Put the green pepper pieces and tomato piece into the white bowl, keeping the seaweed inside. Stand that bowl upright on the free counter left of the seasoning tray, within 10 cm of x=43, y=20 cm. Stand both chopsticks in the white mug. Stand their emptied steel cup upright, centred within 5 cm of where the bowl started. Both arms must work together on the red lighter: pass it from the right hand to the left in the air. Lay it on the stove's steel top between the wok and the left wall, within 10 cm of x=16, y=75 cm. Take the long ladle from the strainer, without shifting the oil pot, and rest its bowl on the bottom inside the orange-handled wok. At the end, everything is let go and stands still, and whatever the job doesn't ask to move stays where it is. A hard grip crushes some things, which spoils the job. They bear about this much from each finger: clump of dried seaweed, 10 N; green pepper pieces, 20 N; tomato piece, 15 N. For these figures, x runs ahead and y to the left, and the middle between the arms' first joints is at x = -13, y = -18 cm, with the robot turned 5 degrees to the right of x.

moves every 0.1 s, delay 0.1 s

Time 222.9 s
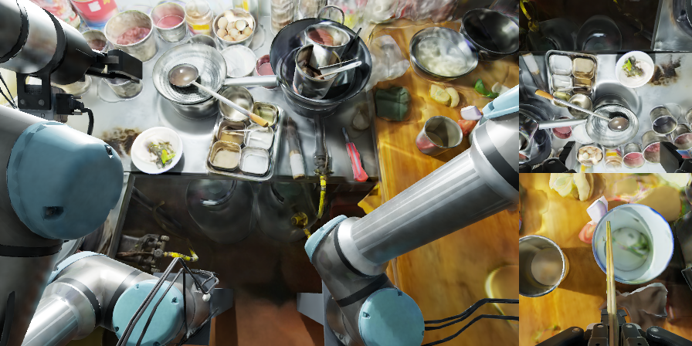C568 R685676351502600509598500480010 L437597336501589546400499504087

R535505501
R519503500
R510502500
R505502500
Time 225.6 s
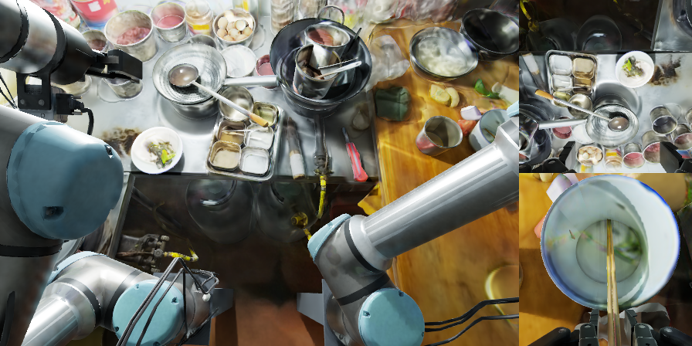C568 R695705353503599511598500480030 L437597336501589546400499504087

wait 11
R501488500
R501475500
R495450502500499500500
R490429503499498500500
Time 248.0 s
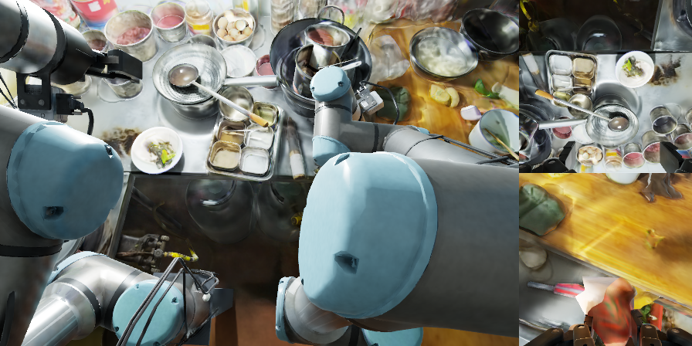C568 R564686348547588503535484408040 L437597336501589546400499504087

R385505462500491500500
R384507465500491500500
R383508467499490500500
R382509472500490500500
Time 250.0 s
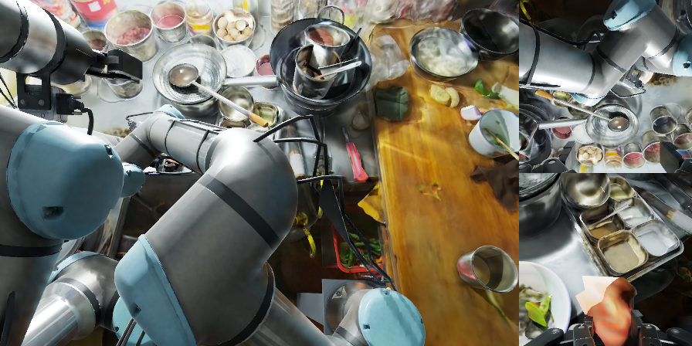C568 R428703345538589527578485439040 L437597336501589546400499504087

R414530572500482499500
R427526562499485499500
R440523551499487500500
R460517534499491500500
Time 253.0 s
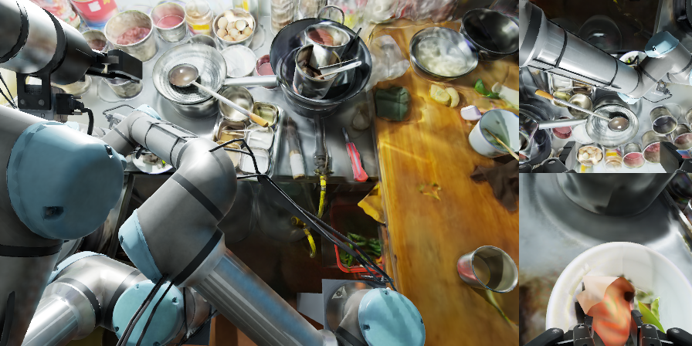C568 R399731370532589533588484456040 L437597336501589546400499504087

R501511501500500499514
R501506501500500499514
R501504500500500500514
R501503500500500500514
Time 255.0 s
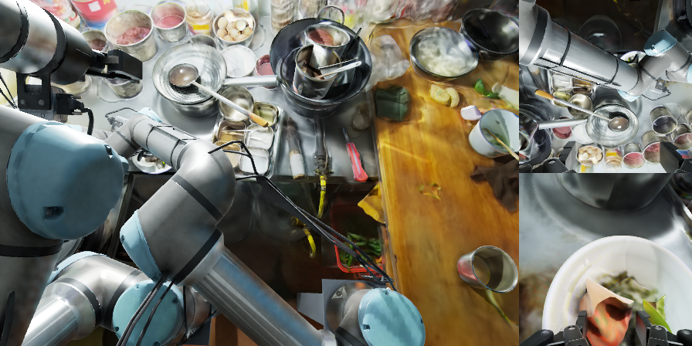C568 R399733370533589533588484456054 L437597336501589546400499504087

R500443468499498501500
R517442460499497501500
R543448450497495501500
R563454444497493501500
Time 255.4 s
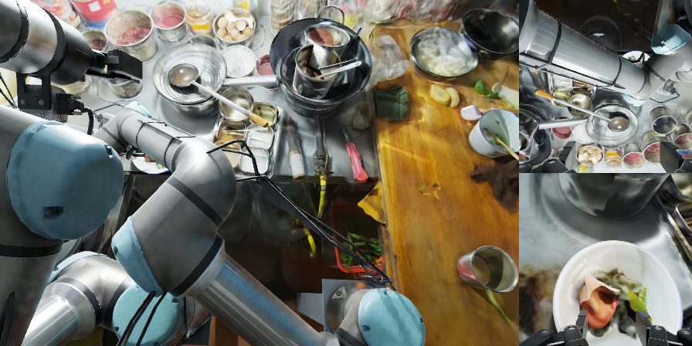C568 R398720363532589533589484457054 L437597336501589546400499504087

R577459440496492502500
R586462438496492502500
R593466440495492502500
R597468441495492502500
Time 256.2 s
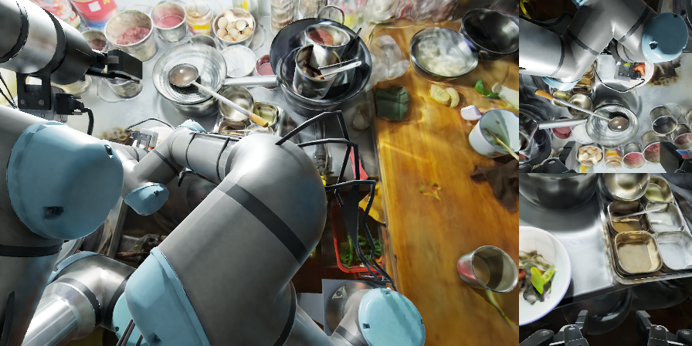C568 R438702337525592530594484470054 L437597336501589546400499504087

R614504488496492502509
R614510497496492502509
R614516505496493502500
R613519510496493501500
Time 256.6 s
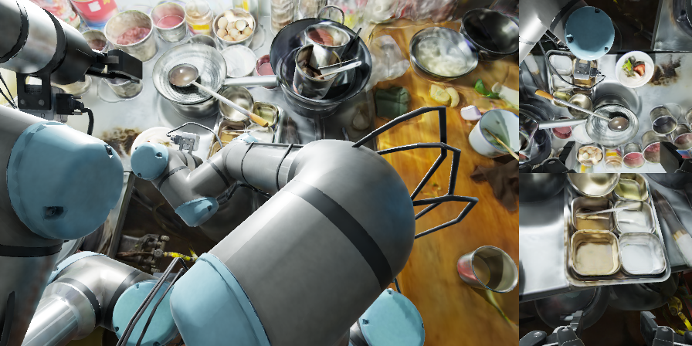C568 R465702334522593528596485477063 L437597336501589546400499504087

R613521513496493501500
R613522515496493501500
R613523516496493502500
R612523516496493502500
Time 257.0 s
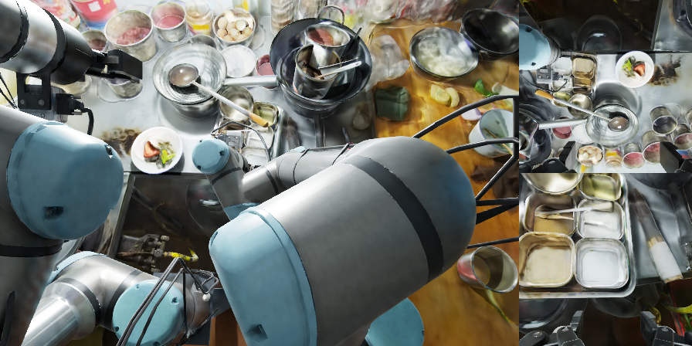C568 R492707338519595526597485483063 L437597336501589546400499504087

R612523516496493502500
R612523516496493502500
R612524516496493501500
R612524516496493501500
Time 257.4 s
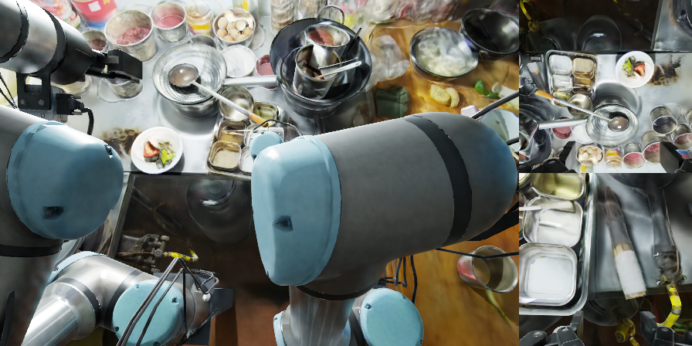C568 R519713342516596524598486489063 L437597336501589546400499504087

R612524515496493501500
R612524515496493502500
R612525515496493502500
R612525516496493502500
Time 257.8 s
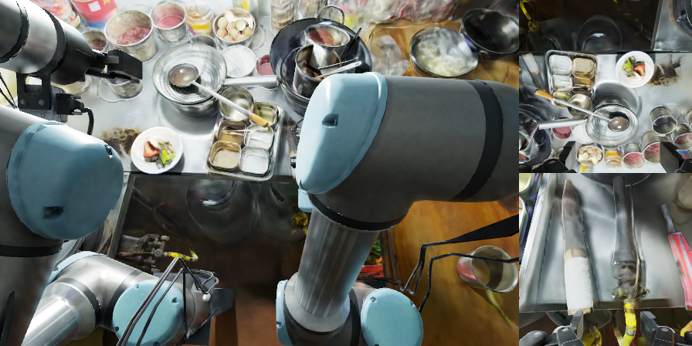C568 R546718347514597522599487496063 L437597336501589546400499504087

R608524515496494502500
R605523516496494502500
R587519513497495501500
R570515509498496501500
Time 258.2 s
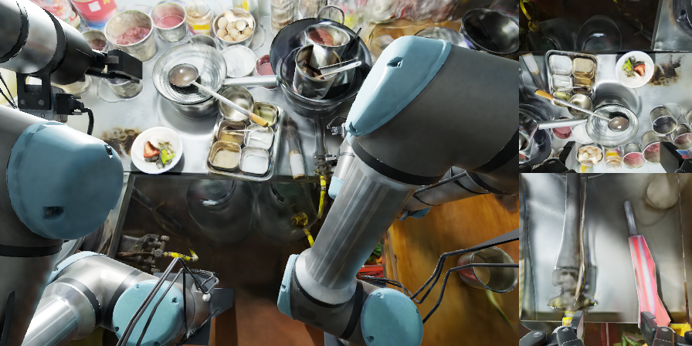C568 R572724351511598519599489501063 L437597336501589546400499504087

R546510506498497501500
R528507503
R514504501
R507503500
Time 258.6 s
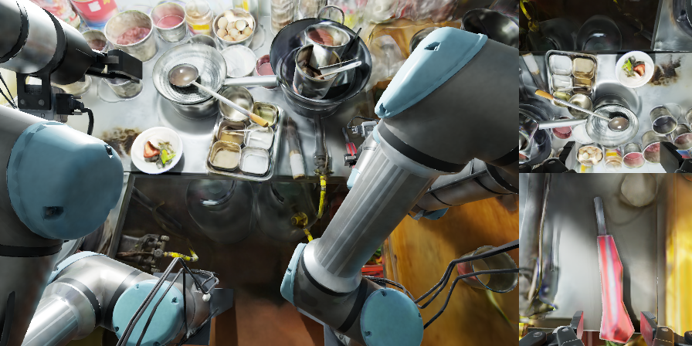C568 R585726353510598518599489504063 L437597336501589546400499504087

R503502499
hold
hold
hold
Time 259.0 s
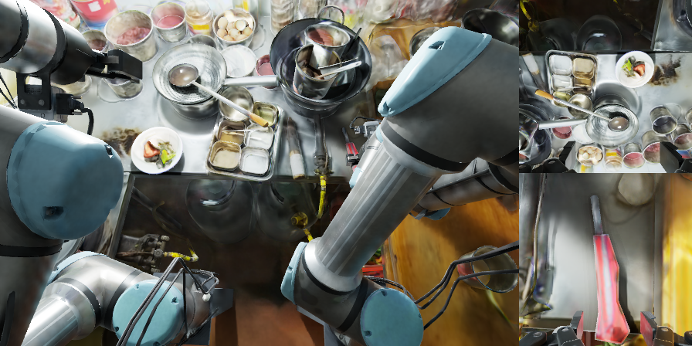C568 R586727353509598518599490505063 L437597336501589546400499504087

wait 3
R500510503501499500500
R501520507501497500500
R502529509501497500500
R504534510500497500500
R504532509
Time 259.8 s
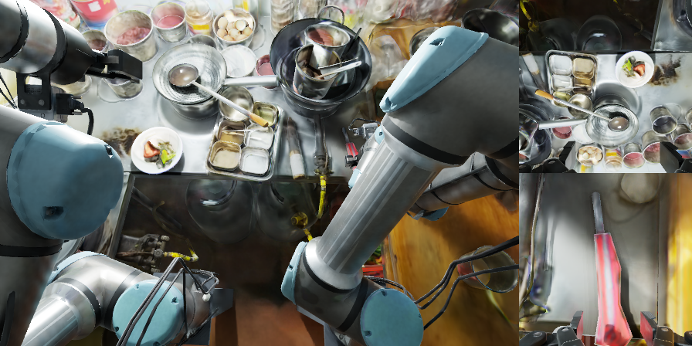C568 R586732354509598518599490507063 L437597336501589546400499504087

R503529507
R503525506
R502522505
R502516504
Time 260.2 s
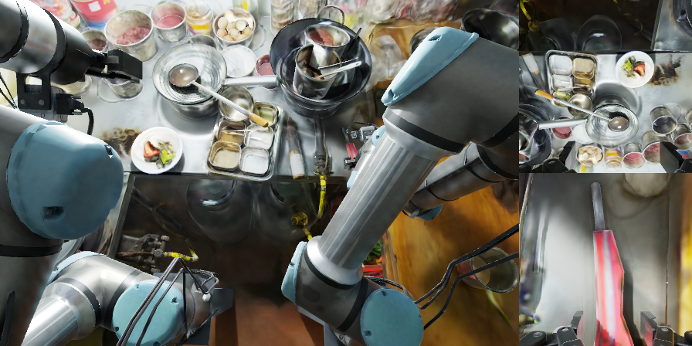C568 R587738355509598518599490507063 L437597336501589546400499504087

R501511503
R500506502
R500503502
hold
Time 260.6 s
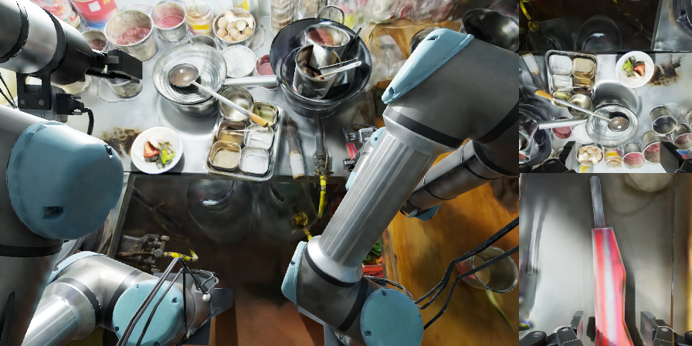C568 R587741356509598518599490508063 L437597336501589546400499504087

hold
hold
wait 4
R500500499500500500460
R500500499500500500460
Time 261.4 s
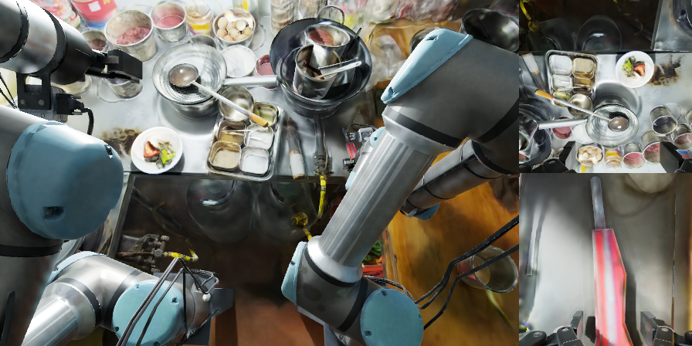C568 R587742356509598518599490508063 L437597336501589546400499504087

R500500499500500500460
hold
R500500499500500500460
R500500499500500500460
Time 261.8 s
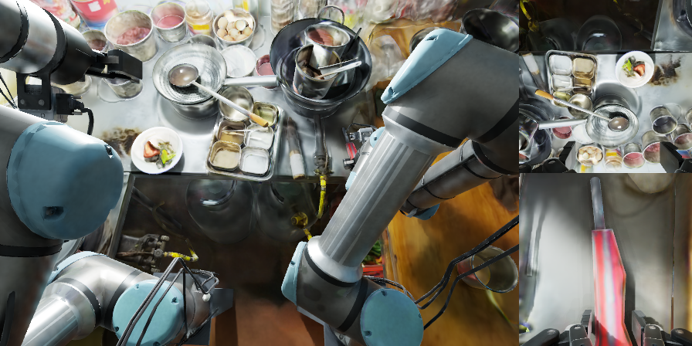C568 R587742357509598518599490508046 L437597336501589546400499504087

R500500499500500500460
R500500500500500500460
hold
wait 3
R499489495 L503504504497495497472
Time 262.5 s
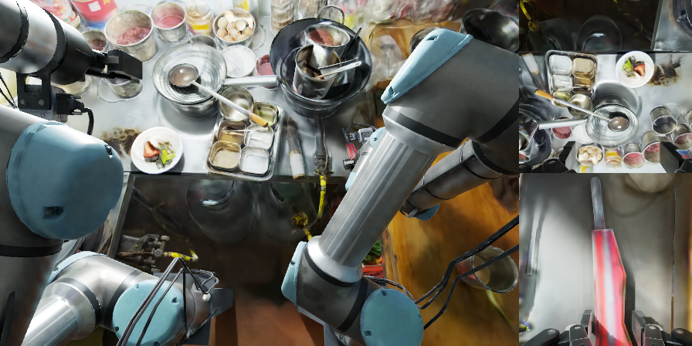C568 R587742356509598518599490508046 L437597336501589546400499504087

R498478490 L507508507494491495472
R497453479 L514515514488481489472
R496432470 L520521520482473485490
R489414465500497500490 L524525525478466481486
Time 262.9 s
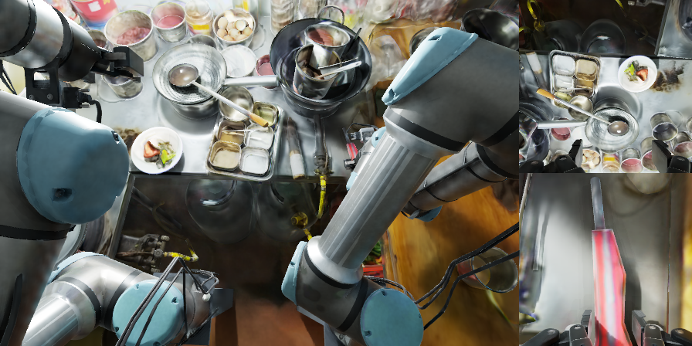C568 R587737354509598518599490508046 L438599338501591542400503497067

R483402462500495500490 L526528527475461479500
R468398466500487501490 L527528528474459477500
R456398471499481502490 L527529528473458477500
R442402479499473503490 L528528529473458476500
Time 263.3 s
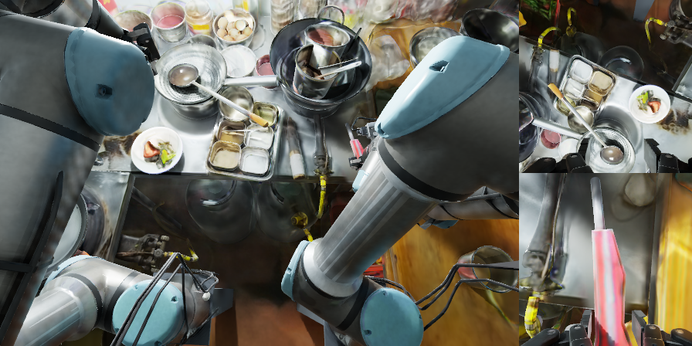C568 R583714346508598518599490512046 L444606344507597525408516465060

R430406486498466504490 L528528529472457476500
R421410492498461504490 L528528529472457476500
R416412498498458504490 L528528529472457476500
R411416502498456504490 L529530530472457476500
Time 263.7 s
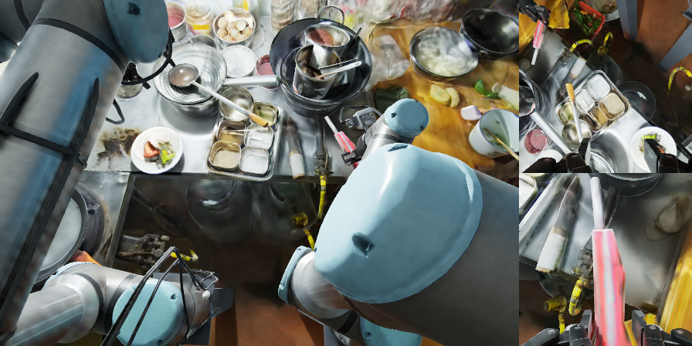C568 R568692342500599517593494537046 L451613351521597507430520432060

R408419506498454504490 L531531530472457476500
R404425511499454503490 L533535529474460477500
R401431516499453503490 L535539528475462479500
R397442524500454502490 L536542523480469483500
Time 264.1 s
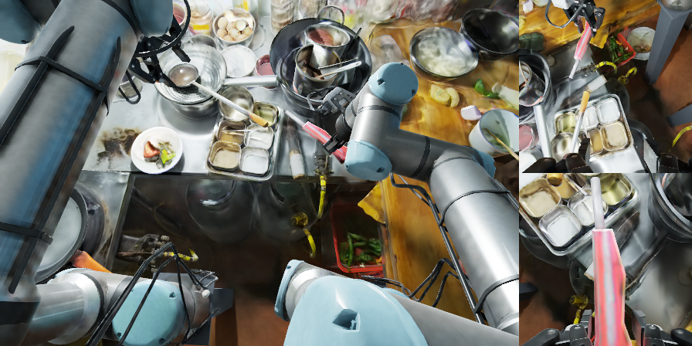C568 R546673344491599513573497569046 L459620357540592496462513408060

R394452531501454501490 L536547517483475486500
R393464537502456500490 L535549510489483491500
R393473542503458500490 L535550505493490494500
R408481538503464499490 L532548501496494497500
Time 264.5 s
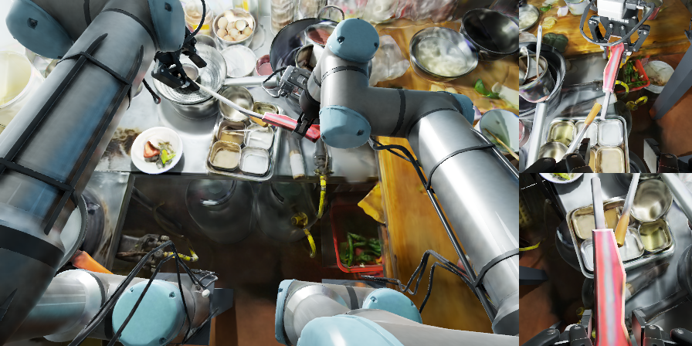C568 R522661351485599509542498591046 L467631362552585494485502401060

R422486533503470499490 L530546498498497498500
R446492523502480499490 L522534498
R466495514502488500490 L515523498
R481497508501493500490 L508513499
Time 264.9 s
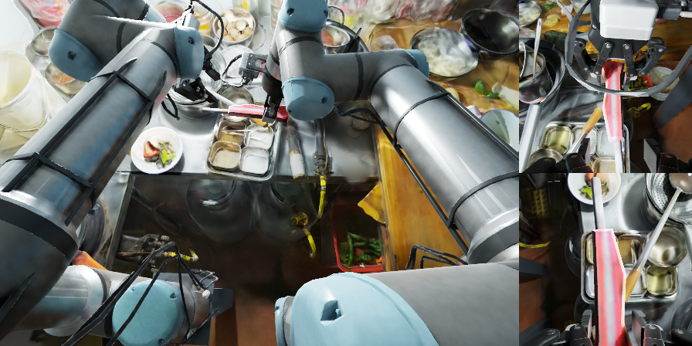C568 R503657359484598507517496598046 L474641362554584494488500401060

R491498504501497500490 L504507499
R495499503 L502504499
R497499502 L501502499
R498499501
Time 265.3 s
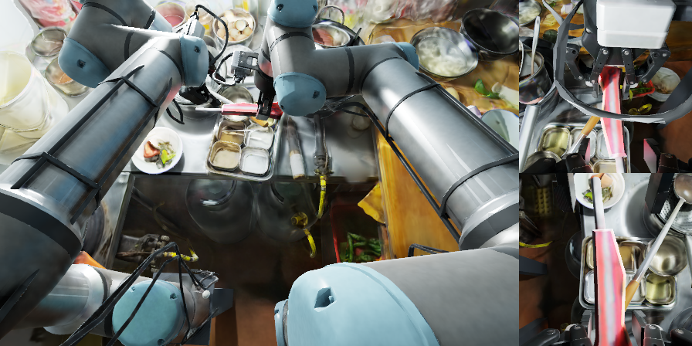C568 R500657360484598507513495599046 L476643362554584494488500401060

R500500501
hold
hold
hold
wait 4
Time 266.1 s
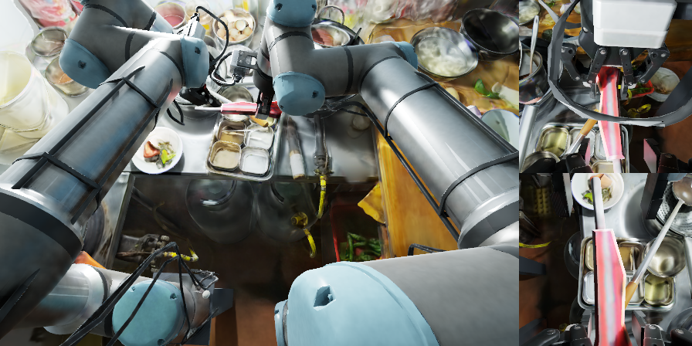C568 R500657360484598508513495599046 L476643362554584494488500401060

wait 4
L506509500500501500500
L511517500500503500500
L518528499
L523538497499503500500
L523538497
L522536496
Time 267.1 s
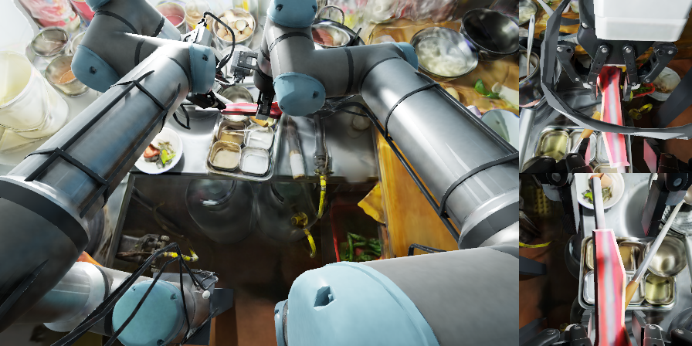C568 R500657360484598508513495599046 L479648362554584493486501401060

L516527497
L510519497
L506512498499500500460
L503507498499500500460
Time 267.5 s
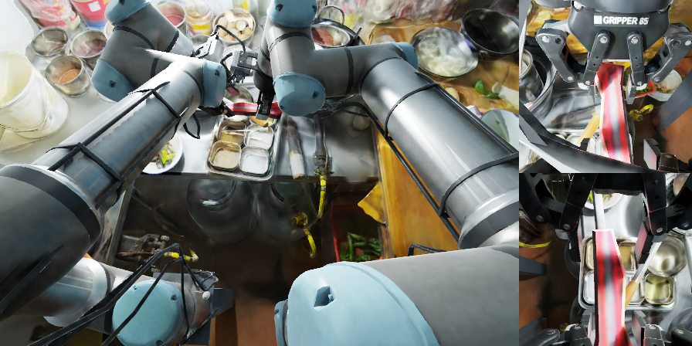C568 R500657360484598508513495599046 L483655362554584492485500401060

L501505498499500500460
L501504498
L500503499499500500460
L501502500500500500468
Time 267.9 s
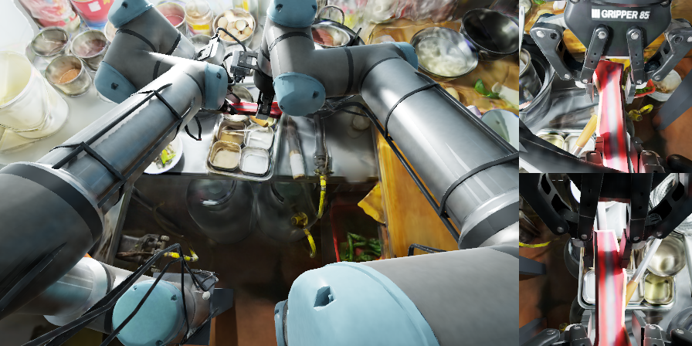C568 R500656360484598508513494599046 L484656361554584492485500401031

L501501500500500500470
L501501500500500500470
L500500500500500500470
hold
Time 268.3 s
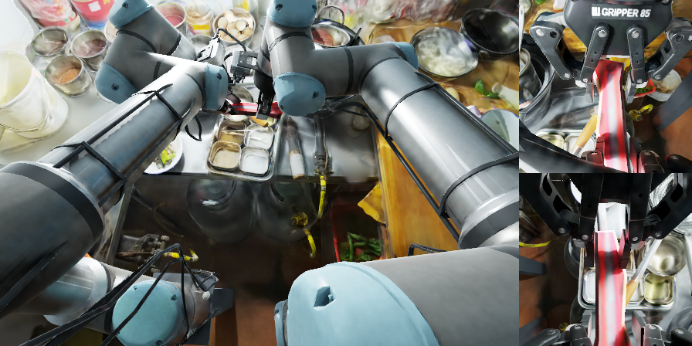C568 R500657360484598508513494599046 L484656361554584492486500401030

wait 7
R499500500499500501531
R499500500499500501531
R499500500499500501531
R499500500500500500531
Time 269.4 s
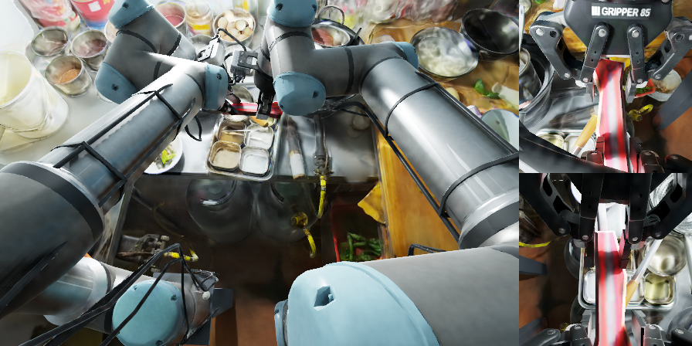C568 R500656360484598507513495599048 L484656361554584492486500401030

R500500500500500500528
R500501500500500500512
hold
hold
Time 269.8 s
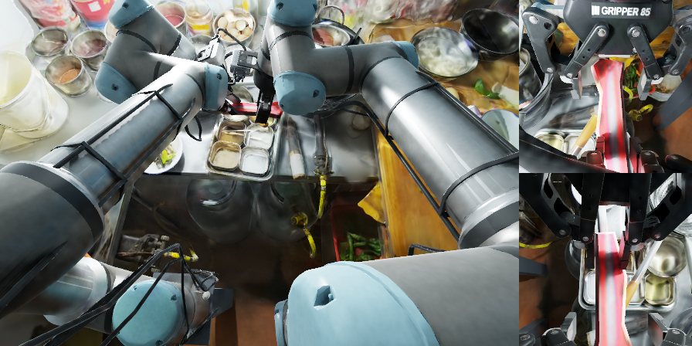C568 R500656360483598507513495599076 L484656361554584492485500401030

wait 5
R507492499
R513484498
R529469495500502501500
R543454494501504502500
R561451488502512508500
R574452482503521513500
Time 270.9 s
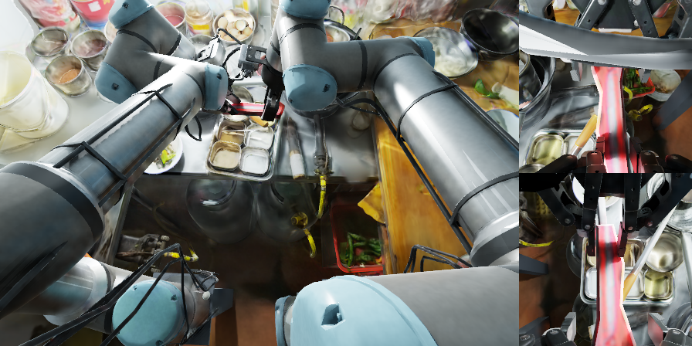C568 R505651359483598507515495599077 L484656361554584492485500401030

R582459478503528518500
R585466474503533521500
R574473476503530519500
R562479480503526517500
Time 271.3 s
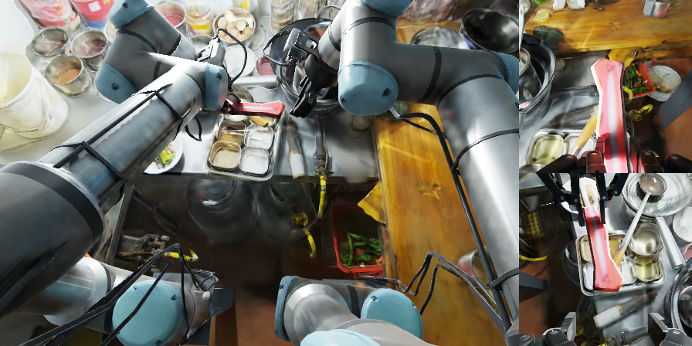C568 R524640355472595514535497594077 L484656361554584492485500401030

R542486486502518511500
R526491491502512507500
R514495495501506504500
R507497497501503502500
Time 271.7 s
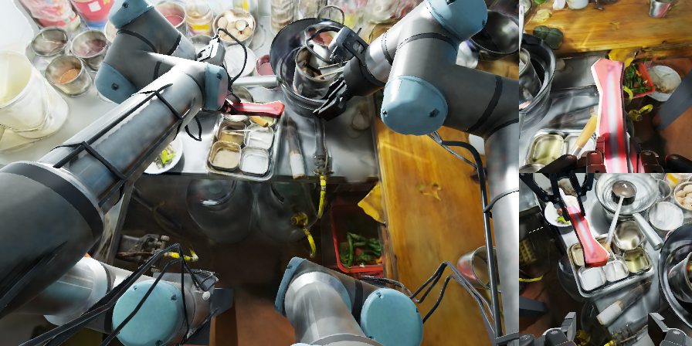C568 R536637351465591521551500586077 L484656361554584492485500401030

R503498499
hold
hold
hold
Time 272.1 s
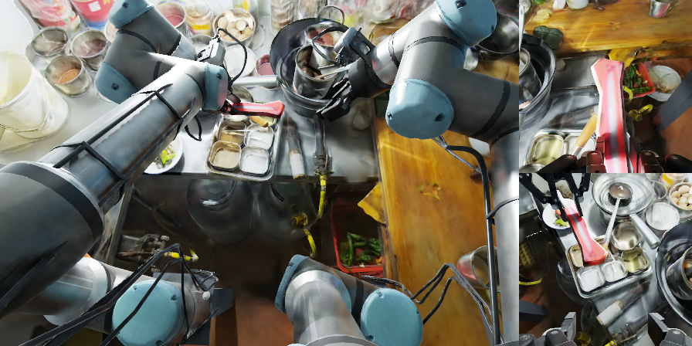C568 R537636350464591522553500585077 L484656361554584492485500401030

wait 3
L491501500500503500490
L481501499500506500490
L456501499500513500490
L434501499500519500490
L413502499500526500490
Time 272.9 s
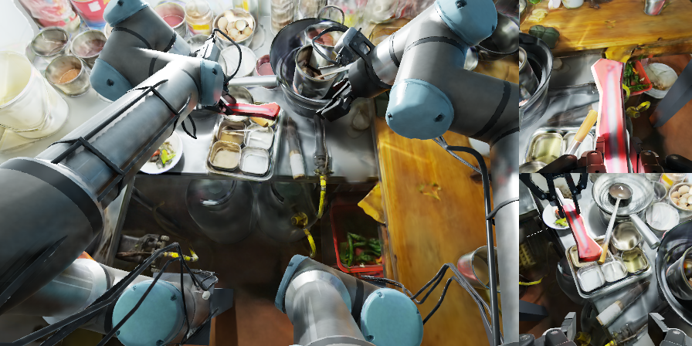C568 R537636350464591523553500585077 L479657361554584489481500402030

L398502499500530500490
L390502498500533500490
L385502497500535500490
L383502497500536499490
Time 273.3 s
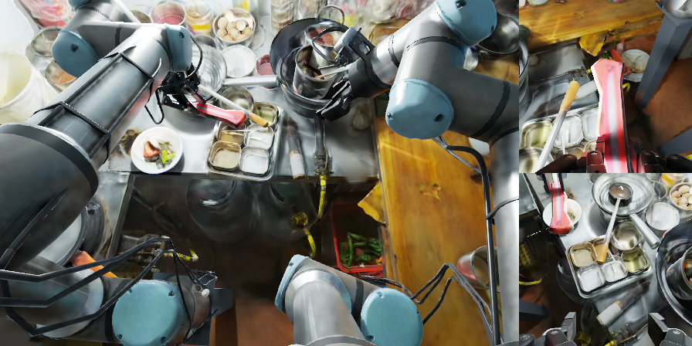C568 R537636350464591522552500585077 L456657362549584477459500409030

L381502497499537499490
L381502496499537499490
L381503495499537499490
L381504493499535499490
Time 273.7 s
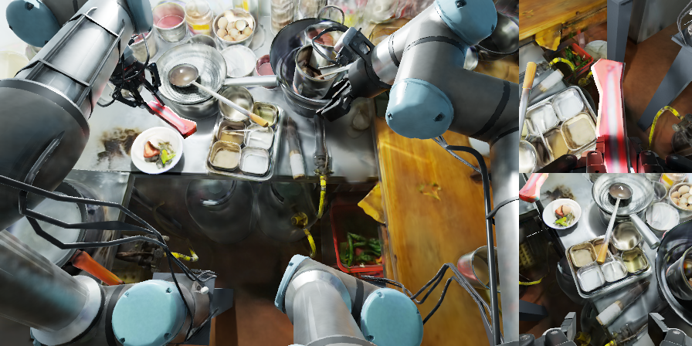C568 R537636350464591522552500585077 L428658361540584464433500425030

L381505491500534500490
L381507487500532500490
L382508483500531500490
L383510478499528500472
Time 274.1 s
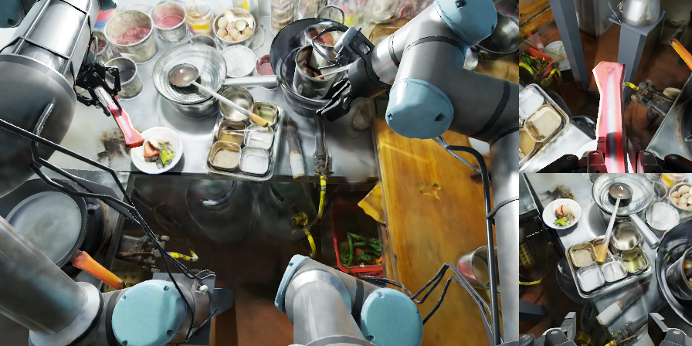C568 R537636350464591522552500585077 L400659360528584454415500447025

L384512475499527500478
L385514470499524500486
L500500500500500500500
L500500500500500500500
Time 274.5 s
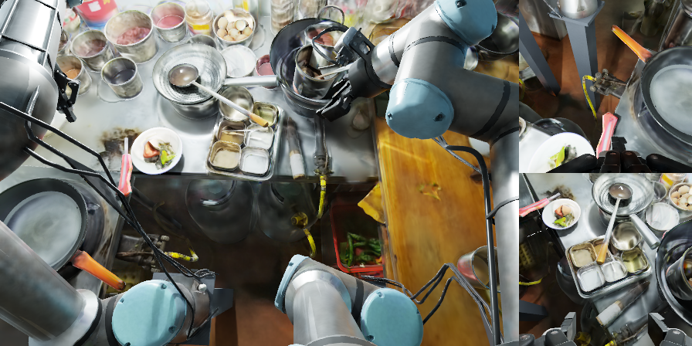C568 R537636350464591523553500585077 L373662354518584449406500467000

L520497506500496500500
L512497503
L505498501
L502498500
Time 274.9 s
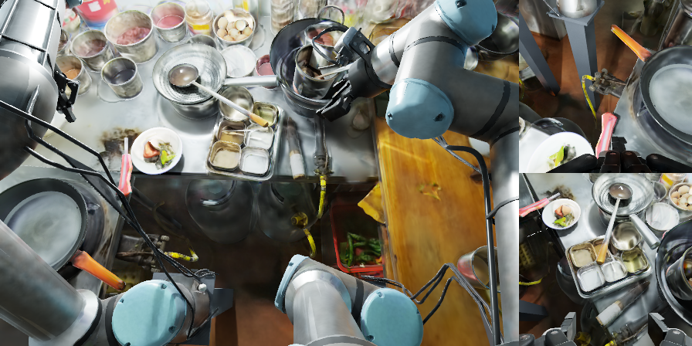C568 R537636350464591523553500585077 L375662355518584449406500466000

L501499499
L501499499
hold
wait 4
L501511499501502500540
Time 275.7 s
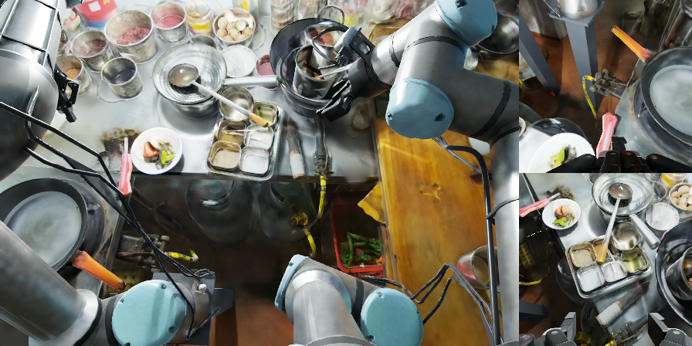C568 R537636350464591523553500585077 L375662355518584449406500466000

L503521497502503500540
L507545493504507501540
L510566489505510501540
L513585486507513502540
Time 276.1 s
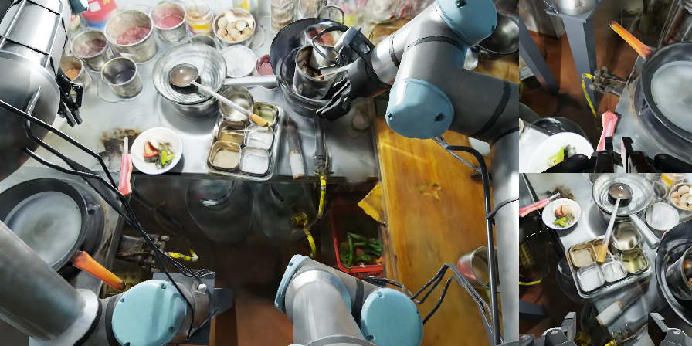C568 R537636350464591523553500585077 L376667354517585450405500468021

L515598483508515502534
L516603482508516502522
L516604482508516502523
L514590484507514501513
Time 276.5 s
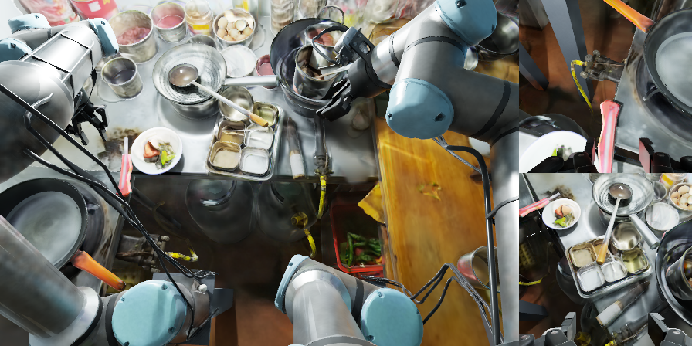C568 R537636350464591523553500585077 L379688351510588454402500479055

L512577486505511501500
L508552490503508501500
L505533493502505500500
L503519496
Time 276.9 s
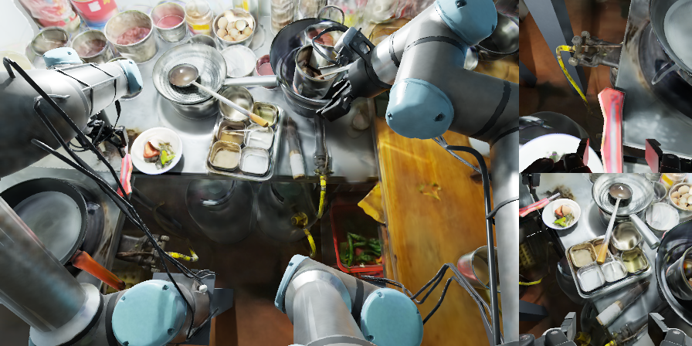C568 R537636350464591523553500585077 L382707348505590457401500489063

L501510497
L501506498
L500504499
L500502499
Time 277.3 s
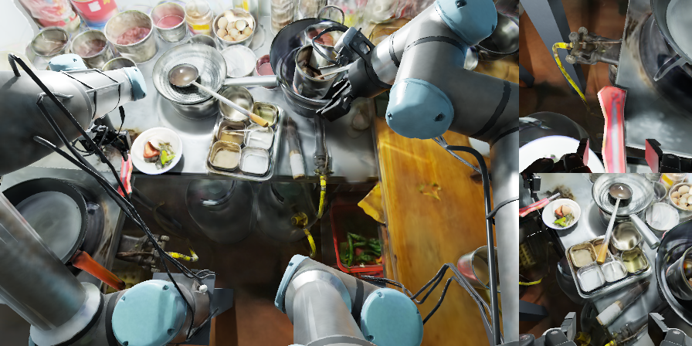C568 R537636350464591523553500585077 L383710347504591458400500490063

hold
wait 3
L501511496500501501500
L502522491500502501500
L503532486
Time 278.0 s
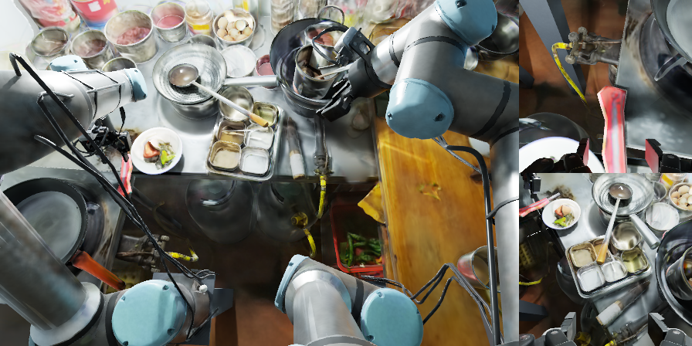C568 R537636350464591523553500585077 L383711347504591458400500491063

L503539483500503500500
L503536484
L502532485
L502527487
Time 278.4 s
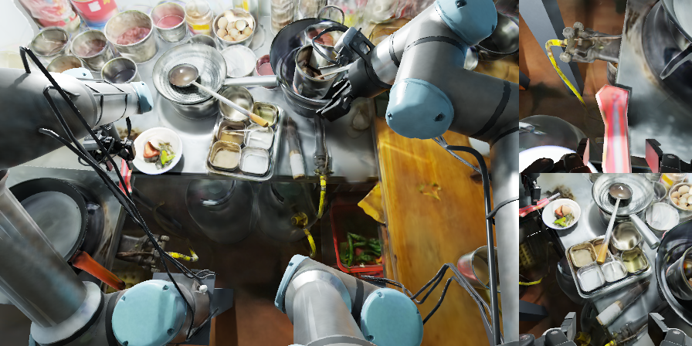C568 R537636350464591523553500585077 L384719343503591458400500493063

L501524489
L501517492
L500511495
L500506497
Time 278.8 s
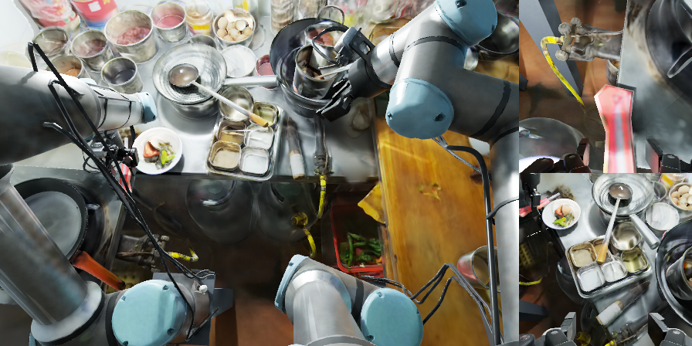C568 R537636350464591523553500585077 L384725340503590457400500494063

L500503499
hold
hold
hold
